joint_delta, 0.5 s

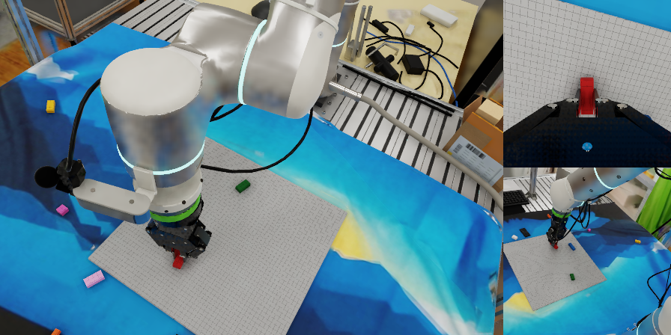R joints 10 -37 0 105 3 51 -6, 621 3 25, 1 0 -100, 20 -98 0, 15. Camera 845 200 689, -57 -22 -79, -48 87 10

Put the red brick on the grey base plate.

R501496500499500501500492
